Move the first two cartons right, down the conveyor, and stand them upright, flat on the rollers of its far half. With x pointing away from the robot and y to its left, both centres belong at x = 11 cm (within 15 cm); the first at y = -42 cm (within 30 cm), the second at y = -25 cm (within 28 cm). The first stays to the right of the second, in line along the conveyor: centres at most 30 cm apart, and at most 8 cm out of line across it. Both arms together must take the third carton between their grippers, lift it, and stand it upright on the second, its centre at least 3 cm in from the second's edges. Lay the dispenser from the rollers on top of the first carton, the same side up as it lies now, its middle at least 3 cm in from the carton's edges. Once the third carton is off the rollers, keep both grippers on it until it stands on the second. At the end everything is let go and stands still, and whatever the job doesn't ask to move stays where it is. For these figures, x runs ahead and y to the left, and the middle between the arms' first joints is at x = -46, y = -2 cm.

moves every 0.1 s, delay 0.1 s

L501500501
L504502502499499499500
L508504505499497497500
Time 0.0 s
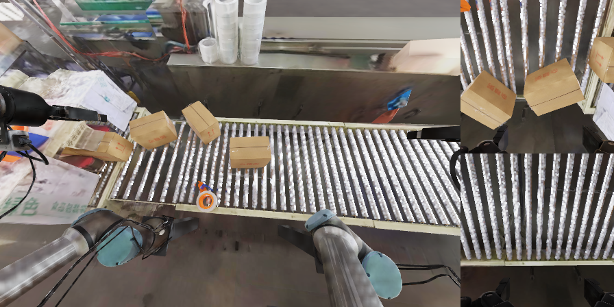C566 R639588300501589546400497508087 L395582320504587549400500509088

L514506508498494495500
L521509512497492492500
L528512515496489490500
L534515517495487488500
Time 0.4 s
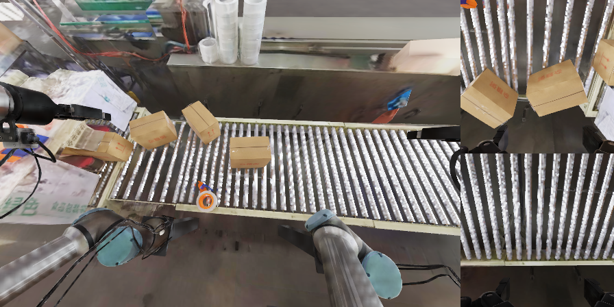C566 R639588300501589546400497508087 L398583322505587548400504505088

L540518519494485486500
L546521521493482485500
L551524521491480484500
L556527522490478483500
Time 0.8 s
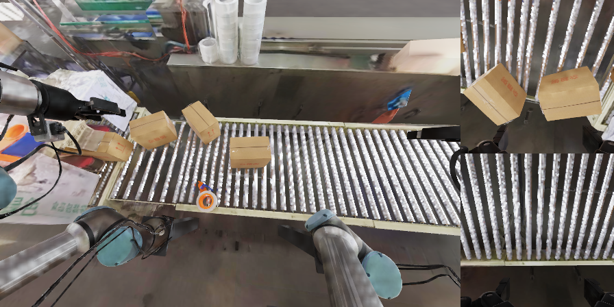C566 R639588300501589546400497508087 L409588327510589544402516490088

L561529521489477482500
L565532520488475482500
L568534518486473482500
L571537515485472482500
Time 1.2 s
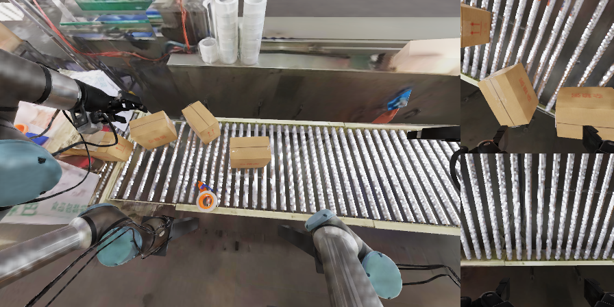C566 R639588300501589546400497508087 L421594332514591539408527472088

L573539512484471483500
L575540510483470484500
L576542506483470485500
L577543503482469486500
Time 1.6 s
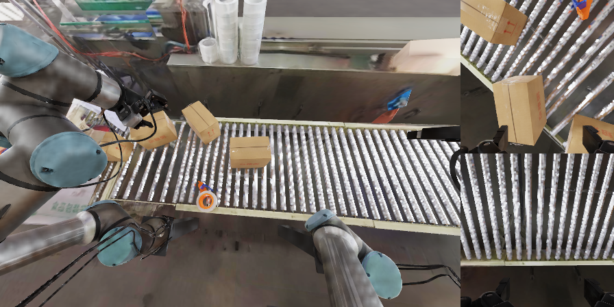C566 R639588300501589546400497508087 L439603335519593531422534447088

L576544500482469487500
L575545496481469488500
L573545493481469489500
L571546490481469491500
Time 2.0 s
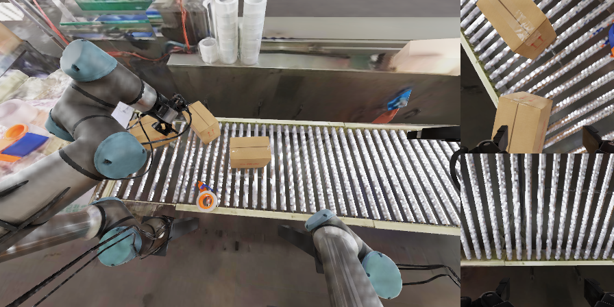C566 R639588300501589546400497508087 L457614335523595522443531424088

L568545487482470492500
L565544485482471494500
L561542483483472495500
L556540482484474496500
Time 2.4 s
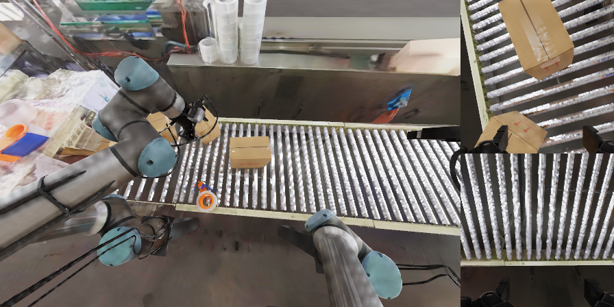C566 R639588300501589546400497508087 L475626332525596512469520407088

L551538482485476497500
L546535482486478498500
L540532482488480498500
L535528484489483499500
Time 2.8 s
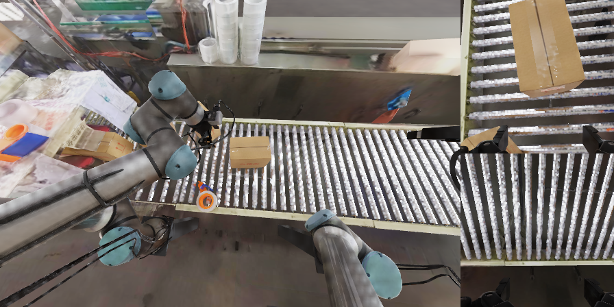C566 R639588300501589546400497508087 L486634328526596506486510401088

L529523486491485499500
L523519488493489500500
L516513491495492500500
L510509494497495500500
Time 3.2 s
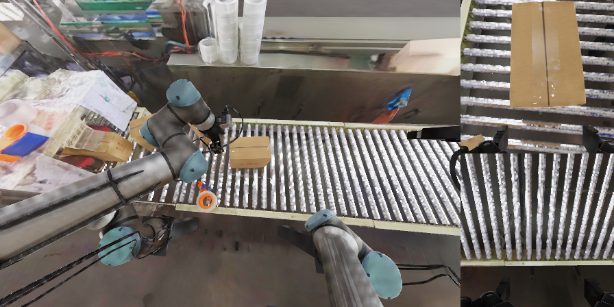C566 R639588300501589546400497508087 L494640324526597502500502400088

L506505497498497500500
L503503498
L502502499
hold
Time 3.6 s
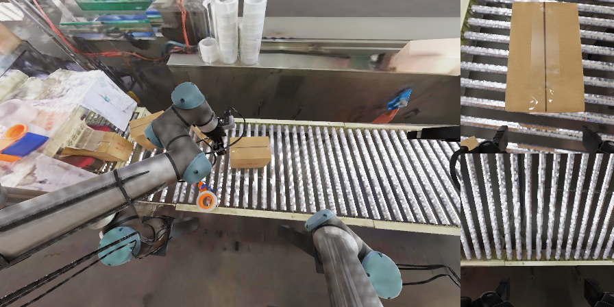C566 R639588300501589546400497508087 L495641323525597501503500400088

hold
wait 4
R498501502500501501500
R497503504499503503500
R494505507499505505500
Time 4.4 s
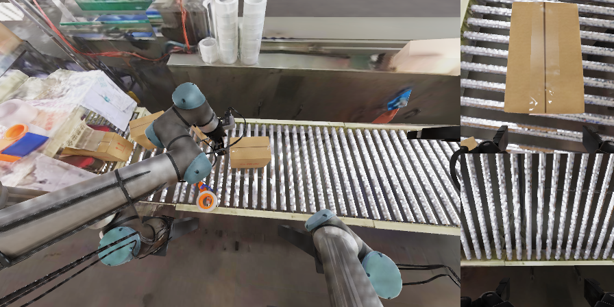C566 R638588300501589546400497508087 L495641323526597501503500400088

R491507511498506507500
R489509514498508509500
R485511517497510511500
R482513520496512512500
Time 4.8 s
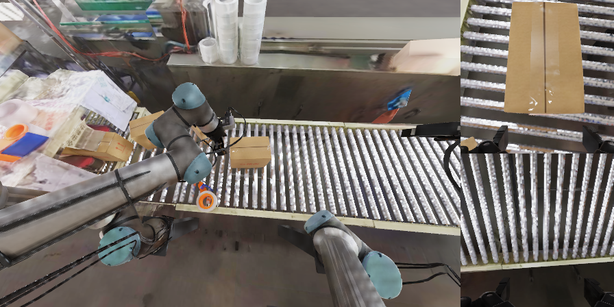C566 R636589302499589545401492513087 L495641323526597501503500400088

R479515522495514514500
R475517524494516515500
R471519526493517516500
R467522527492519516500
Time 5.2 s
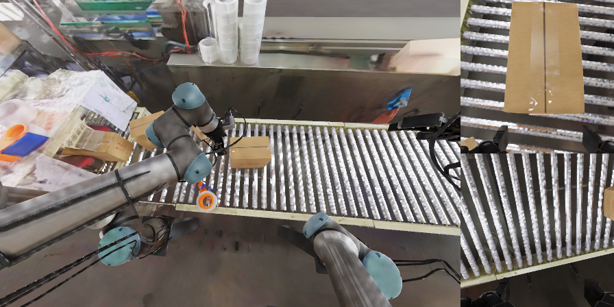C566 R632593308493590542405481524087 L495641323526597501503500400088

R463524528491520517500
R460526529490521517500
R456528529489522517500
R452530529488523516500
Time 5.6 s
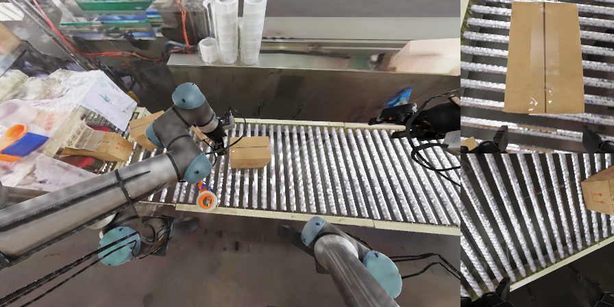C566 R622599315486592536415470543087 L495641323526597501503500400088

R448532527486524516500
R445533526485524515500
R442535524484525514500
R439536522484525513500
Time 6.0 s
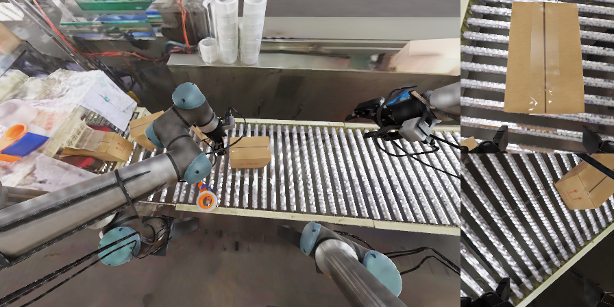C566 R611606321480593530428465560087 L495641323526597501503500400088

R437537519483525512500
R436538516483525510500
R435539513483525509500
R434539510483524507500
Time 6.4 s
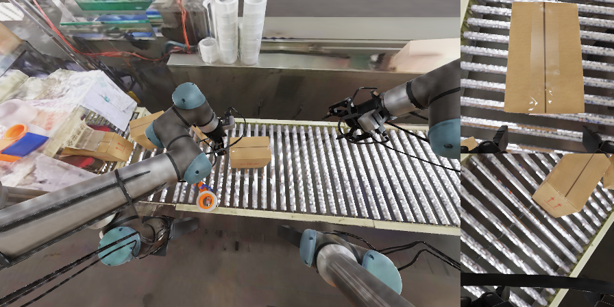C566 R596615326476595522447468578087 L495641323526597501503500400088

R435539507483524506500
R436538504483523505500
R438537501484522504500
R440536499485521503500
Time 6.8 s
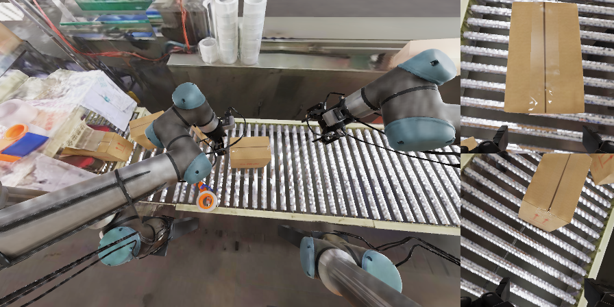C566 R581625328474596513465478591087 L495641323526597501503500400088

R443534497486519502500
R447532495487518501500
R451529494488516500500
R456526494489515500500
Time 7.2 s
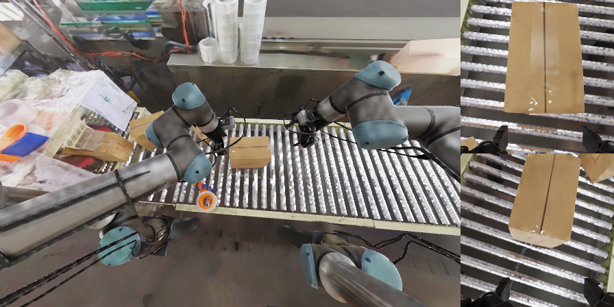C566 R565634327473596505483490598087 L495641323526597501503500400088

R462523494491513499500
R468520494493511499500
R475516495494509499500
R482511496496506499500
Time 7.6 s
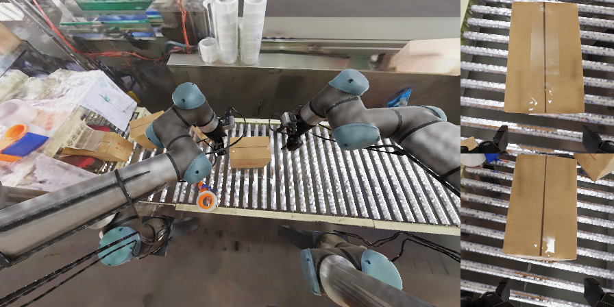C566 R556639326474597501494498600087 L495641323526597501503500400088

R489507498497504500500
R494504499
R497502500
R498501500
